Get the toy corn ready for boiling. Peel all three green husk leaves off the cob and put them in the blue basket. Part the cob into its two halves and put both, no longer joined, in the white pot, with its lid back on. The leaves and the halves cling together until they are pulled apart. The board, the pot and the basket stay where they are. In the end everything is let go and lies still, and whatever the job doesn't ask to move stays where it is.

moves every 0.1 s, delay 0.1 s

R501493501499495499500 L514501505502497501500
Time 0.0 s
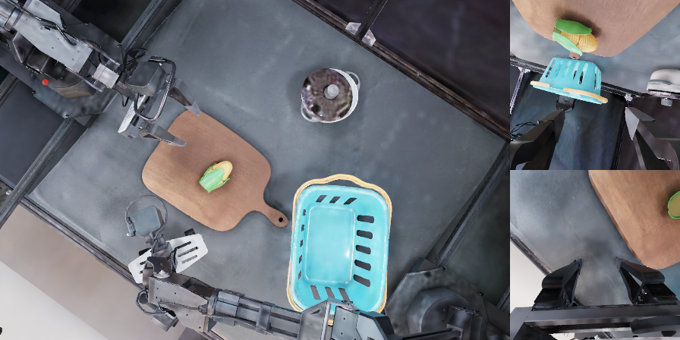C585 R457726229490596525592499539064 L472690286576548457536524590064

R501487502499490499500 L529503510504494502500
R500487502499492500500 L527500509503494501500
R499481503499491501500 L531497511503494499500
R499473502499488501500 L536496511503494498500
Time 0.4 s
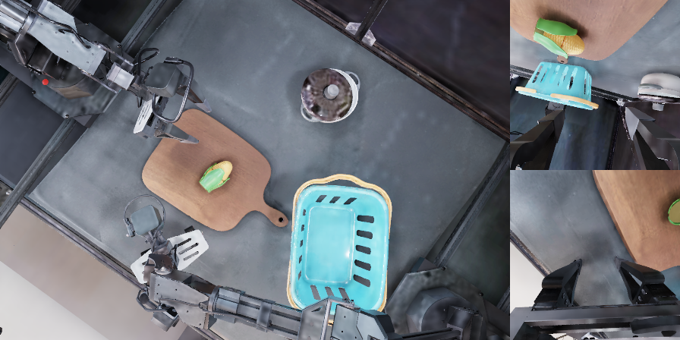C585 R458727230492597523588497547064 L478693288576553462531521593064

R499467503499486502500 L543497515504493499500
R498472502499490502500 L535495513503494499500
R498472503499490503500 L535495513503495498500
R498471503499488503500 L539496513503495497500
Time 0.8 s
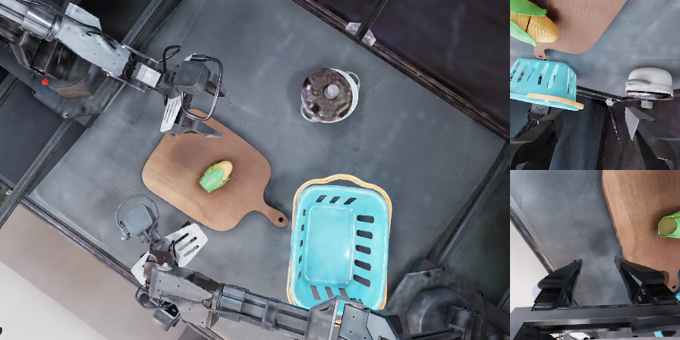C585 R459721231490597520580496560064 L489695292578555469525517595064

R498468503499486503500 L544496516504494497500
R497472502499490503500 L535494513503495497500
R498473502500490503500 L535494513502495497500
R497470502500488503500 L539494514502495496500
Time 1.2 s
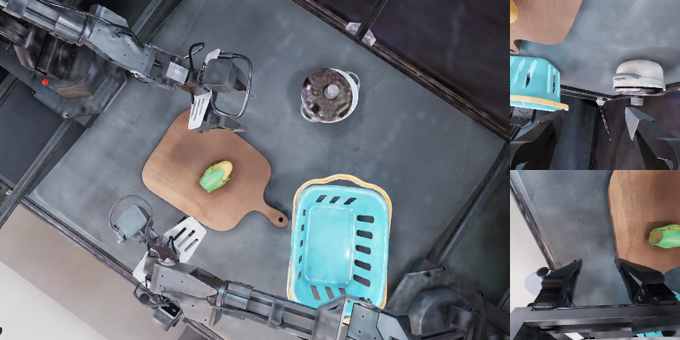C585 R460716232488598517570497572064 L502696296579556476520512597064

R497467503500486503500 L544495517503495496500
R498472503500489503500 L536493514503496496500
R496471505500490505500 L536492514503496495500
R497470505500488505500 L540492515503496495500
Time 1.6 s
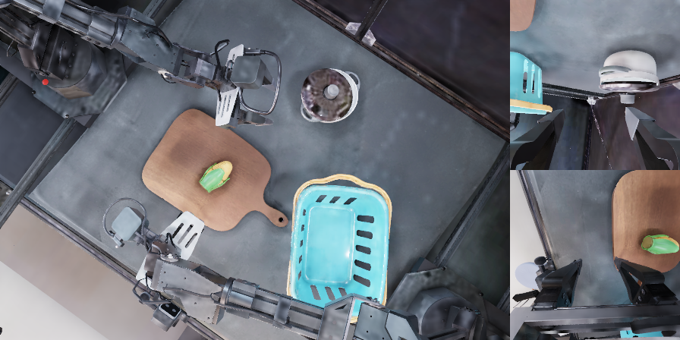C585 R461712233486598515559496580064 L512698300581556481517508598064

R498468505500486504500 L544492517503496494500
R499474504499490503500 L535491515502497495500
R499474506499489504500 L536490515502497494500
R499471509500485505500 L539490516503497494500
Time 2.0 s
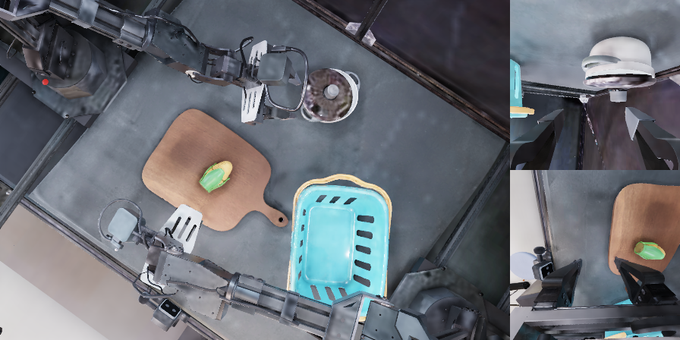C585 R462707234485598511547497588064 L524700303582555486514504599064

R500470510500485505500 L540490516503497494500
R504472514500483504500 L526488512502497495500
R507474516499480503500 L514486508501498495500
R511477522499478503500 L508486505500498496500
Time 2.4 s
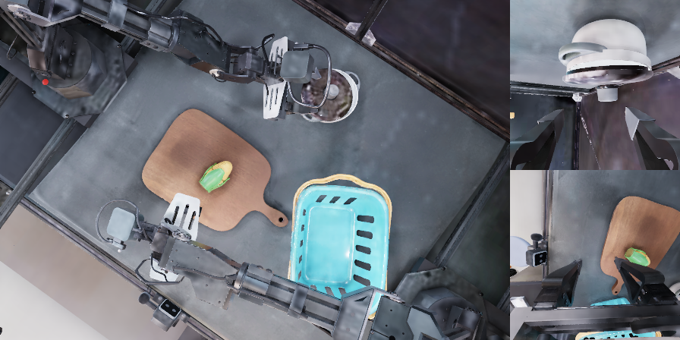C585 R465703239483598506523498597064 L534701307584553490512500599064

R513480526499478503500 L507485504500499496500
R515482529498478504500 L506485503499499496500
R516484529498478504500 L505485503500499496500
R516485528498478505500 L504488504500499497500
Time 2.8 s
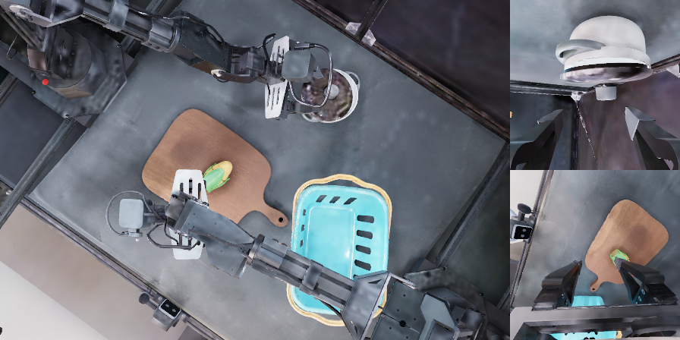C585 R471701248482598500498499600064 L534700307584553490512500599064

R516486528498478506500 L503489503
R515488527498478507488 L502490502
R515490527499478507488 L501494501
R508490516499486506493 L500498501
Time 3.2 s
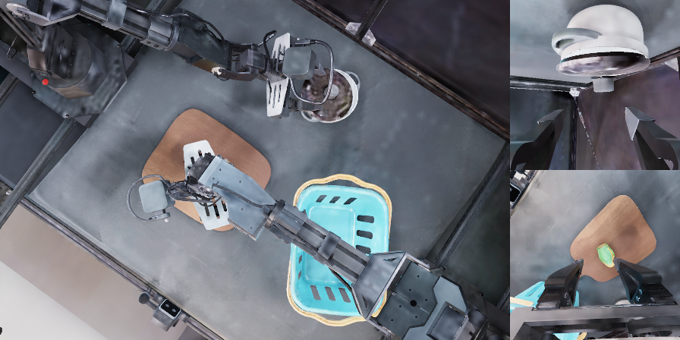C585 R479701260480598492466501594053 L535698308586551491511500599064

R507494513499488505500
R505497511499486505500
R505500511498486505500
R503500509498492504500
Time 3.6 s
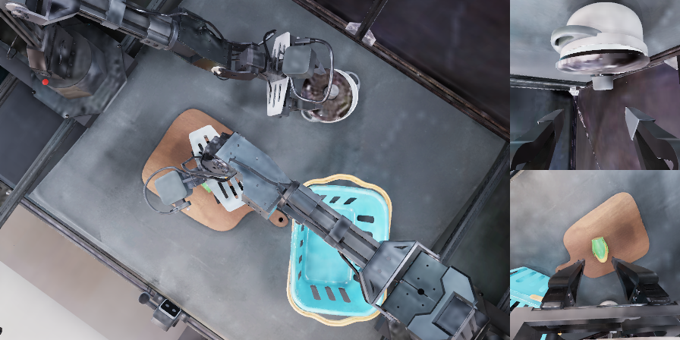C585 R482701264479597489452500588052 L535698308586551491511500599064

R501501508498493504500
R499501505499492504500
R499501505499493504500
R499501505499494503500
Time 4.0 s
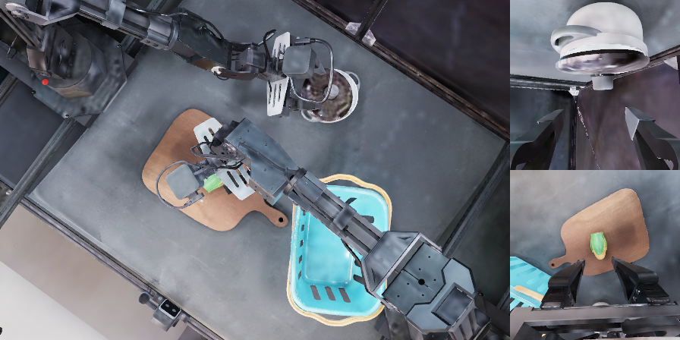C585 R485703268478596485443500582052 L535698308586551491511500599064

R499502506498495503500
R499501505498494504500
R499500505499494504500
R498499504499496503500
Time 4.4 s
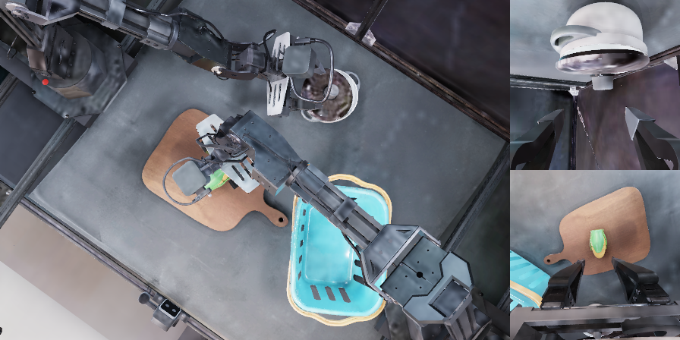C585 R486705269478596483438500579052 L535698308586551491511500599064

R496498502499498502500
R495496500
R495496499
R495496499
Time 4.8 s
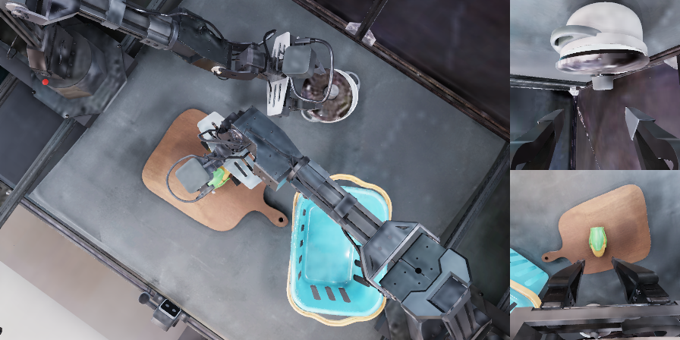C585 R486705270478596482437500578052 L535698308586551491511500599064

R495496499
R496496500
R497497500
hold
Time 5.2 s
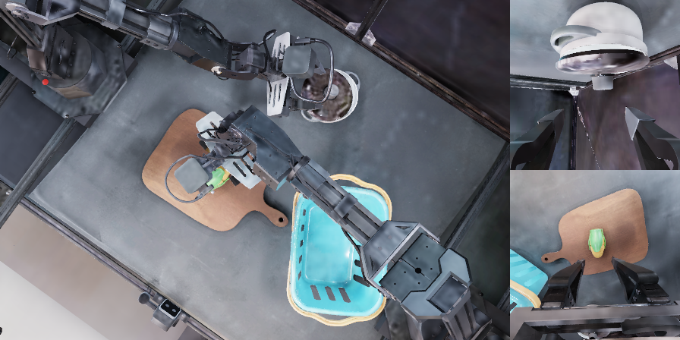C585 R485704270476595481436499577052 L535698308586551491511500599064

hold
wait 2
R499510499500498500500 L514505503500500500490
R499518499499497499500 L525511505500501500490
R500521498499496499500 L528516507500500501494
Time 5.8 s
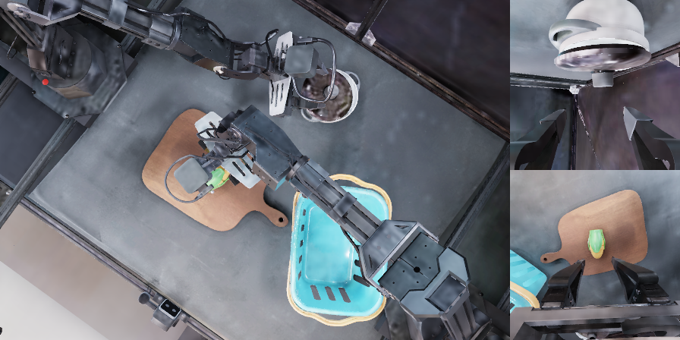C585 R485706270477595481435499576052 L538697308586550490511500599057

R500522498 L518520505
R500522498 L508521501
R501523497 L503520500
R502521496 L502518499
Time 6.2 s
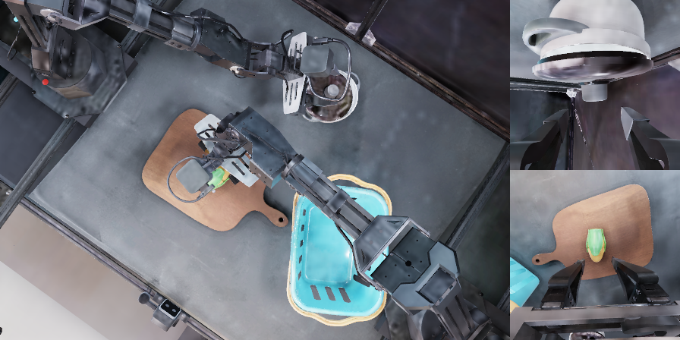C585 R484713271477595480433499574052 L543703310586550491511500599054

R502514496 L502513499
R502512496 L502511499
R502512496 L501511499
R502513496 L501511499
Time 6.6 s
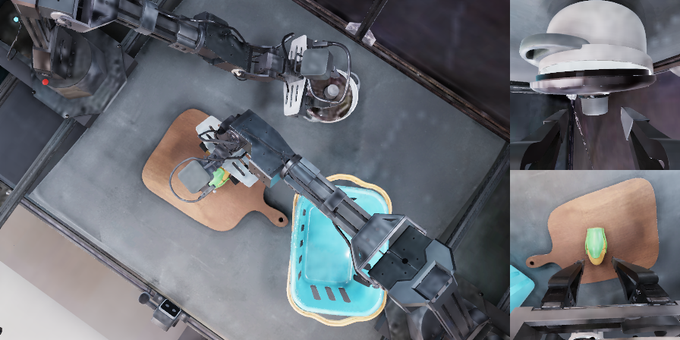C585 R484717271477595480433499574052 L544705310586550490511500599054

R502512496 L501512500
R502512496 L501513499
R502512496 L501512499
R503509496 L501509499
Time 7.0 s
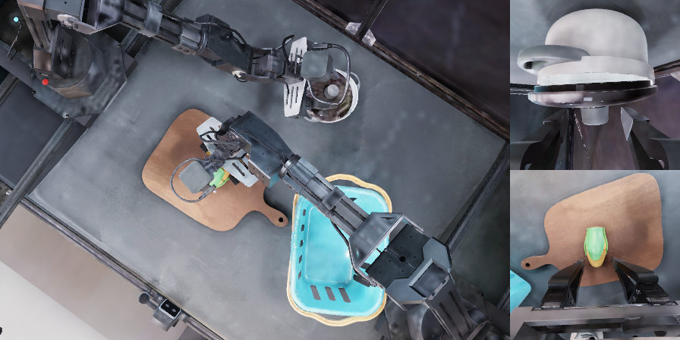C585 R484719271477595480433499574052 L544707310586550490511500599054

R502506496 L500506500
R502504496 L500505500
R502504497 L500505500
R502504497 L500504500
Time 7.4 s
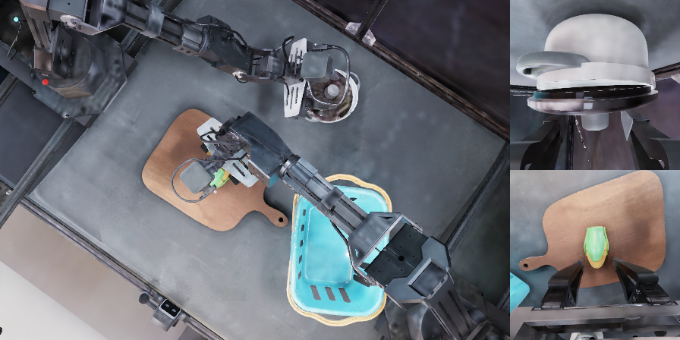C585 R484720271477595480433499574052 L544708310586550490511500599054

R502504496 L501502500
R502502497
R501501499
hold
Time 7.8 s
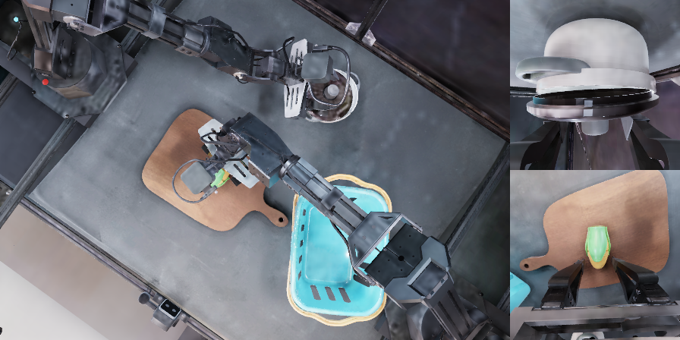C585 R485721270478595480433500574052 L544709310586551490511500599054

hold
hold
R500500499500500500471 L500500500500500500465
R500500499500500500471 L499501500500500500465
R500500499500500500484 L500500500500500500478
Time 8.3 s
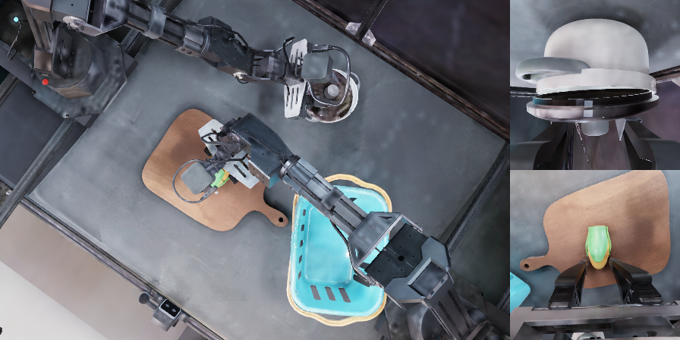C585 R485721270478595479433500574034 L544709310586551490511500599037

R500499500500500500495 L500500500500500500488
R500499500500500500495 L499500500500500500488
L500500500500500500488
R500499500500500500506
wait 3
R499493500501505499500 L500486500
R499487500502510499500 L500472500
R500478500503516499500 L487463503
